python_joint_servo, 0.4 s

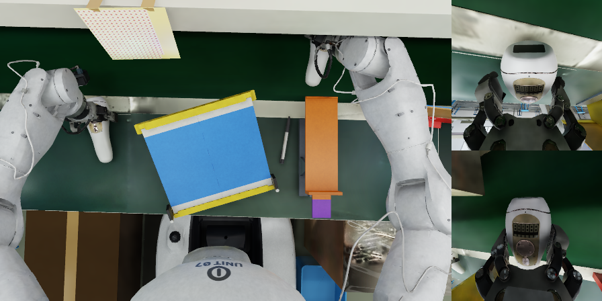R joints -26 -56 33 -59 -9 23 49, 629 -258 105, 51 20 -84, -13 -94 -31, 80. L joints 32 -44 -22 -63 9 23 -78, 405 376 21, -18 -3 -98, 19 -98 0, 99. Camera 298 -12 962, 3 1 -100, 0 -100 -1
right.servo_j([-0.451, -0.971, 0.573, -1.028, -0.159, 0.405, 0.851])
right.gripper.move(0.080)
left.servo_j([0.552, -0.774, -0.382, -1.092, 0.160, 0.396, -1.368])
left.gripper.move(0.099)

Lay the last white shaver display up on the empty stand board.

right.servo_j([-0.583, -0.913, 0.706, -1.314, -0.069, 0.634, 0.696])
right.gripper.move(0.039)
left.servo_j([0.505, -0.765, -0.292, -1.093, 0.093, 0.409, -1.332])
left.gripper.move(0.039)
